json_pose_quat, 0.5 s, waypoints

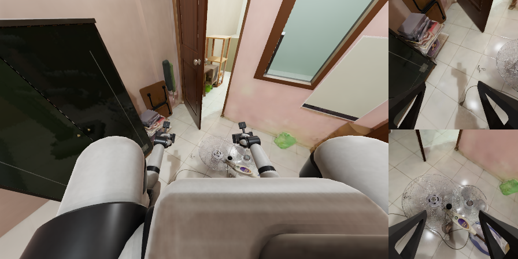R 583 -283 648, 72 -13 -68, 1 -98 20, 89. L 587 272 654, 74 13 -66, -3 -98 -22, 89. Base. Camera 61 61 1278, 69 0 -73, 0 -100 0
{"right": {"position": [0.583, -0.283, 0.648], "rotation": [0.090, 0.917, 0.045, 0.387], "gripper": 0.089}, "left": {"position": [0.587, 0.272, 0.654], "rotation": [0.095, -0.910, 0.057, -0.398], "gripper": 0.089}, "base": [0.000, 0.000, 0.000]}

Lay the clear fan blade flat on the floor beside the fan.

{"base": [0.023, -0.010, 0.022]}
